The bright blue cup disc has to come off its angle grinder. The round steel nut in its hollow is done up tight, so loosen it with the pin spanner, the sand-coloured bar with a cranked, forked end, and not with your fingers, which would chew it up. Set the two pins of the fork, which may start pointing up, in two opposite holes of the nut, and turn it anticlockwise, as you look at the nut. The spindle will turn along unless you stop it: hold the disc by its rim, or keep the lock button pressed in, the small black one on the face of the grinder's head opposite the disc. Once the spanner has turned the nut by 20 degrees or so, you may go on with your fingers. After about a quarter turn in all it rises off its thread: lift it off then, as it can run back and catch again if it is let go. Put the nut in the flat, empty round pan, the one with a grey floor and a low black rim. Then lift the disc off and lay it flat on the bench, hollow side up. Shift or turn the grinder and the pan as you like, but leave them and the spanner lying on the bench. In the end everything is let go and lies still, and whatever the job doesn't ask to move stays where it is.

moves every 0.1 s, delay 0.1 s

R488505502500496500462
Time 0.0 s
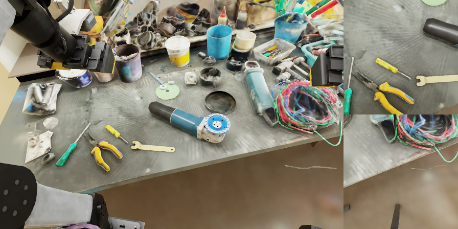C548 R579569325506589545599501483093 L445567349509587548598501481093

R477511504500491500462
R466516505500487499481
R461514505502486499500
R461510506504486498500
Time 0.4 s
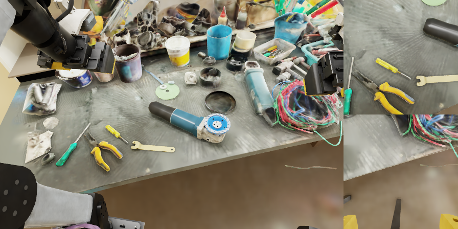C548 R571575326500591541600503494056 L445567349509587548598501481093

R475503505505492498500
R476505506505492498500
R473507507505491498500
R464511507504488498500
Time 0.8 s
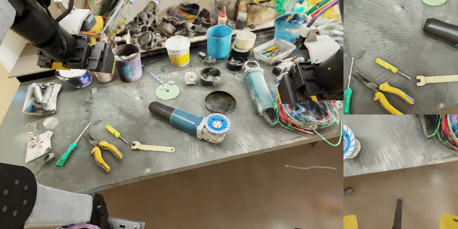C548 R560579328494591541600502509056 L445567349509587548598501481093

R474506506504492499500
R476506507505492499500
R473508508505491499500
R465512508504488499500
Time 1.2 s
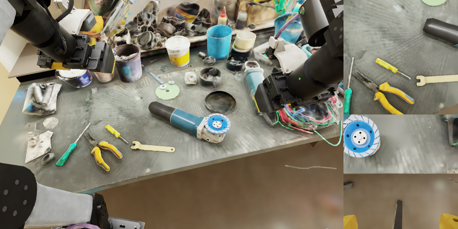C548 R549584329489591539597502522056 L445567349509587548598501481093

R473507508504491499500
R475508510504492499500
R472512511503491499500
R463518511501488499500
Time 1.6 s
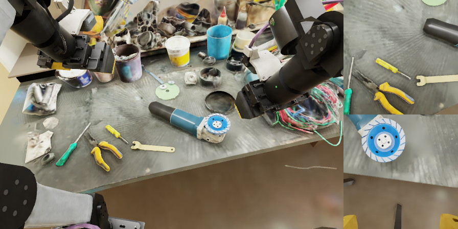C548 R539587330484590539594501535056 L445567349509587548598501481093

R472515510501491499500
R473514511502491499500
R470514510502490499500
R462517510502487499500
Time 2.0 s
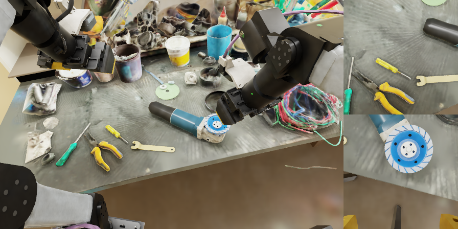C548 R529593331479591536588501547056 L445567349509587548598501481093

R471515509502490499500
R472515510502489499500
R468515510502487500500
R460518510502484500500
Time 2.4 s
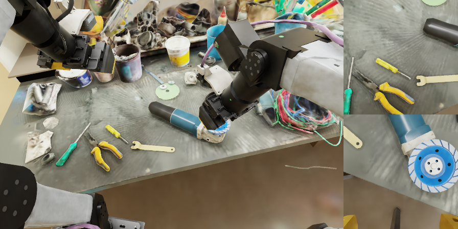C548 R519598333476591533582501557056 L445567349509587548598501481093

R468513508502487500500
R467511509503487500500
R464511509503486501500
R456514510502483501500
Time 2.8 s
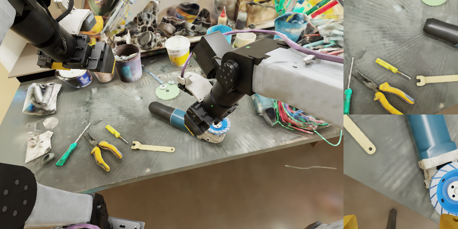C548 R510604334474592529575500567056 L445567349509587548598501481093

R464508510502486502500
R462504512503486504500
R459502512504485504500
R451506511503482504500
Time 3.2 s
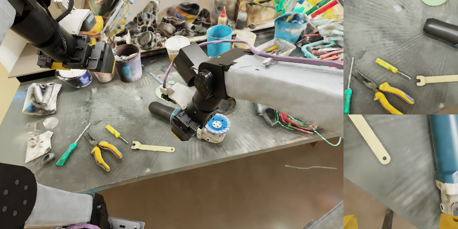C548 R500610336472593525565499576056 L445567349509587548598501481093

R460506508502485504500
R461507507502485503500
R460507509502484503500
R451509510502482504500
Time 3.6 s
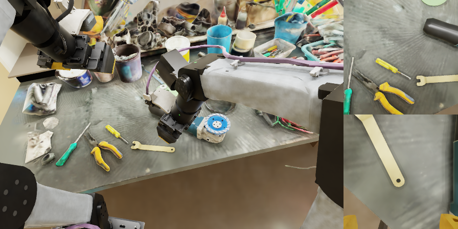C548 R490615338469593520554500584056 L445567349509587548598501481093

R460507507501485504500
R462508505501485503500
R460508506501484503500
R455510506501482503500
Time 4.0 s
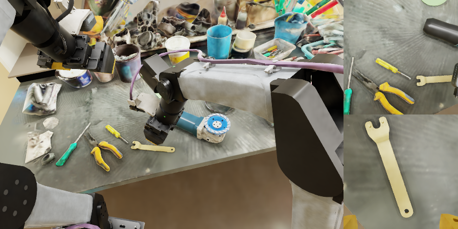C548 R479620340466593516543499590055 L445567349509587548598501481093

R462510502499484502500
R468510500499486502500
R473507500499488502500
R476507498498489501500
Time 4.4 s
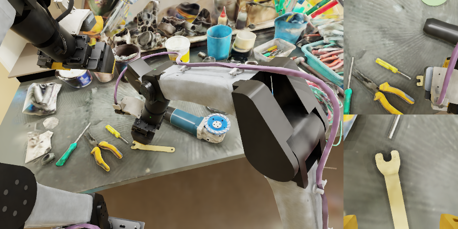C548 R468623343463592513531499595055 L445567349509587548598501481093

R478507497498490501500
R482508494497491500500
R486507493496492499500
R488507493496492499500
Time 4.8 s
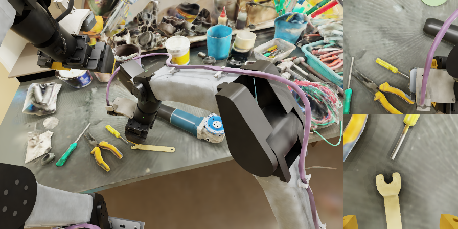C548 R462625344461591512524497597055 L445567349509587548598501481093

R489507493496493499500
R490508491496493499500
R490508491496493499500
R492506491495494499500
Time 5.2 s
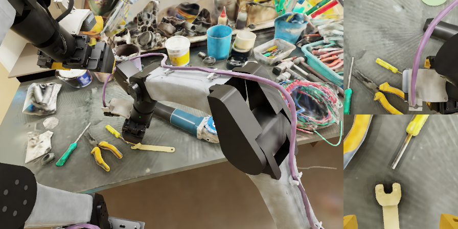C548 R459626345461591511520497598055 L445567349509587548598501481093

R494505491495495499500
R496504491496496499500
R498504491496496499500
R498504491496497499500
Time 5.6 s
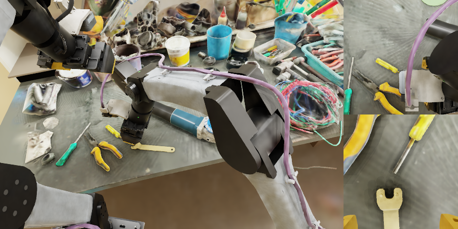C548 R458627345461591509518498598055 L445567349509587548598501481093

R498504492496497499500
R498503494497498499500
R499501497
hold
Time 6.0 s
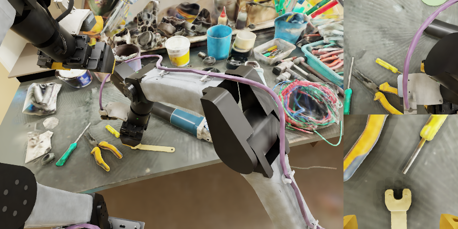C548 R458628343461592505515501599055 L445567349509587548598501481093

hold
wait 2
R499512501
R498524500
R498539499
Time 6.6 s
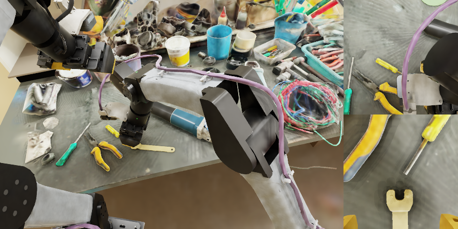C548 R457628343461592505515501599055 L445567349509587548598501481093

R497551498500499500500
R496542500
R496530503502500502500
R494518505504500504500
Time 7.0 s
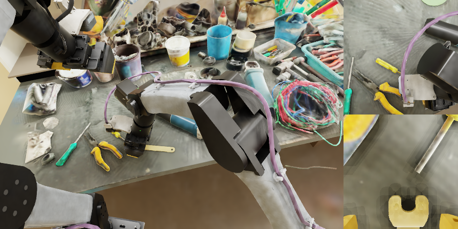C548 R458641341464593501514504599055 L445567349509587548598501481093

R494510505504500504500
R496508503503500503500
R497506502502500502500
R499506501
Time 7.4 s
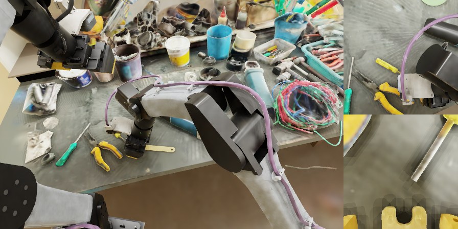C548 R457643342462593504514502599055 L445567349509587548598501481093

R499507500
R499507500
R499505500
R499503501
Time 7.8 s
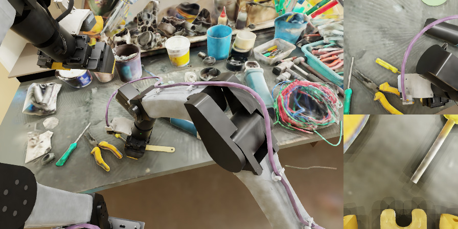C548 R457644342462592504514502599055 L445567349509587548598501481093

R499502501
hold
R501502499500500500460
R501502499500500500460
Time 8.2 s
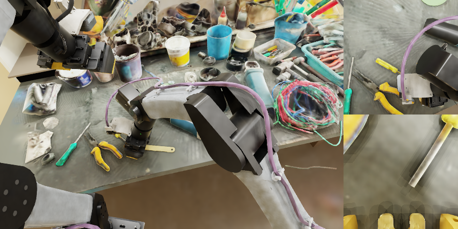C548 R457644342461592505514501599046 L445567349509587548598501481093

R502502498499500499465
R503502498499500499472
R503501498499500499472
R503501498499500499472
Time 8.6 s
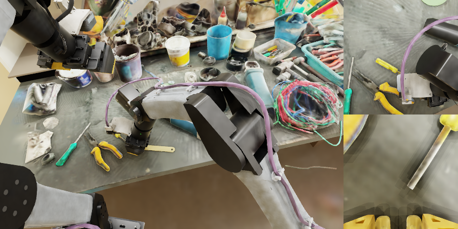C548 R456644343460592505514500599029 L445567349509587548598501481093

R503501498
R503502498
R502501498
R503501498
R503489498
R503476498
R509464504498503504490
R516453510496506508490
R514451511497506509490
R520445521498509514490
R522443527498511519490
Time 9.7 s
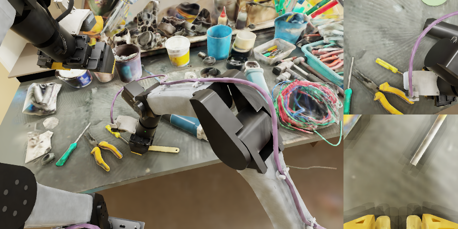C548 R461642342460591500516508598029 L445567349509587548598501481093

R516448522499510518490
R514447527499511521490 L507502503500501496468
R512444530500511524490 L515503507500501492468
R507446527502509521490 L515504507500501491484
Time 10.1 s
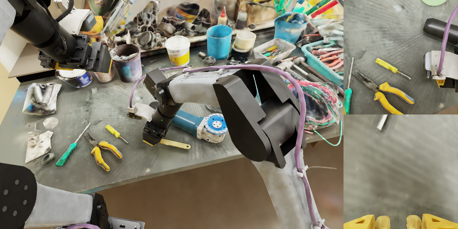C548 R471637346450587497526519595029 L445567349509587548598500481070

R510443531502510523490 L526506513500502485500
R513440533502511524490 L536508518501504479500
R509444527503509521490 L534507517501504481500
R513442530503511522490 L538506518501504479500
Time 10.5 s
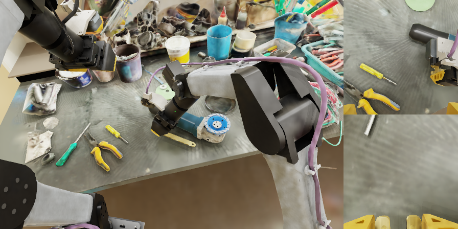C548 R477632352438578497533529590029 L451569351519586547597489480062

R515440531503511524490 L542504520502504476500
R511444526504509521490 L537503517502504479500
R515441530503510522490 L539503519502504477500
R518439531503511523490 L542501521503504475500
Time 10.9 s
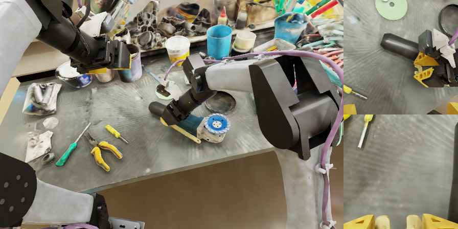C548 R484627358427569500538540584029 L460573356535581547594472478062

R513442526504508520490 L537500518502504479500
R518440528504509521490 L539500519502505477500
R519438529503510522490 L542500521503505475500
R517441527505509519490 L536500517503505479500
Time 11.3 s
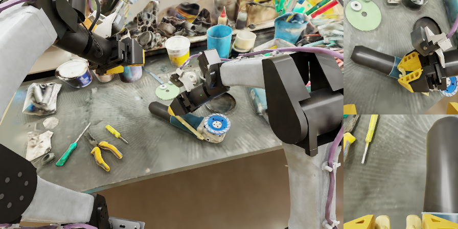C548 R490622363418558504540552576029 L470575360550573546586456476062

R523439532506511520490 L539499519503505477500
R528436536507512520490 L542496521504505475500
R523439532510510517490 L534495516503504480500
R517443528513507512490 L525493512503504485500
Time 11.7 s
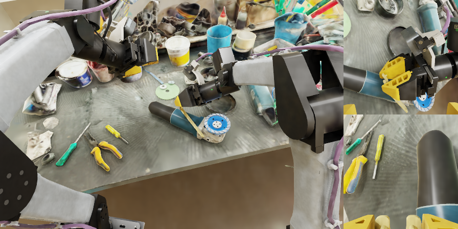C548 R496617367411545508539566564030 L479578365564562545576441474062

R519441530513508513490 L526491514504504483500
R526437534512510517490 L534496515503505479500
R524439530511509516490 L532499512502506482500
R526439527508510517490 L533498514502506481500
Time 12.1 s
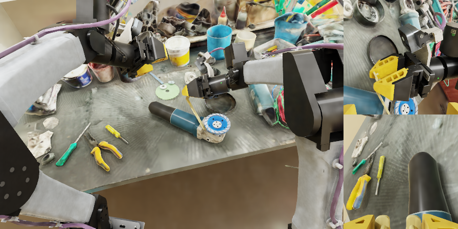C548 R502613374408536517538570560029 L486579369572552545567431473062

R525436526506509519490 L534493516504505479500
R527431527505510521490 L537494516504506477500
R523434523507507517490 L529493511504505482500
R525434522507507517490 L528490512505505482500
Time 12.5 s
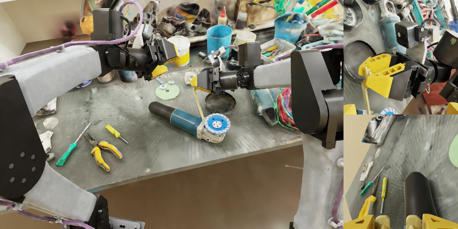C548 R509609381407525527536578552030 L495583373581540543554421473062

R525437520506507517490 L528488512506505481500
R528439522505508517490 L533492513505506480500
R532441525504510518490 L534496512504506479500
R534444527503511519490 L533493512505506479500
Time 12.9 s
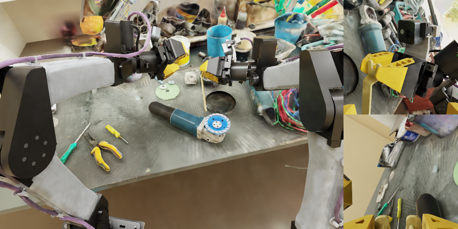C548 R517599387407512535528584546030 L503584377587527542541413471062

R536449528501512520490 L531489511506505479500
R537452529500513520490 L530487511507505479500
R529453524502511516490 L522486506506505483500
R528448524505511515490 L520487505506504485500
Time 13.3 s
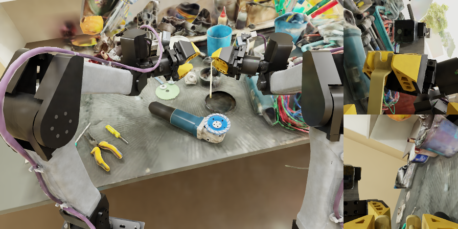C548 R526594393410500543516592535029 L512586382591511540525408470062

R528445524507512514490 L518487504506504486500
R529448525507513513490 L519489504506504486500
R527454522506513511490 L517491504505503488500
R521460517507511508490 L515488505506502489500
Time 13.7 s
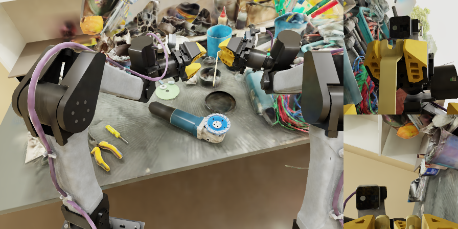C548 R531588397413492549508595529029 L517588384593501538513406470062

R515464513509509505490 L514483506507502489500
R513466511510507503490 L513483507507501489500
R512467511511507503490 L512485507506501490500
R512467510511507502490 L510487507506500491500
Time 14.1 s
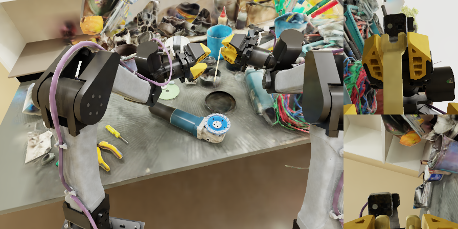C548 R533587398415491551505596526029 L521588385593493535505405469062

R512468510511507502490 L510487507506500492500
R511472508510506501490 L510488507505500492500
R508480505508505501490 L509489506505499493500
R504489502504503501490 L506490505504499494500
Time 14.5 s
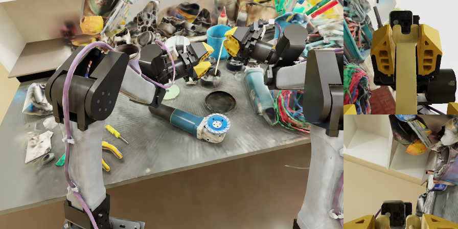C548 R535581401417486554505594533029 L524588386593487534499405468062

R500496500 L503490504504499495500
R499498500 L502490504504499496500
L502491504504499497500
L502492504504499498500
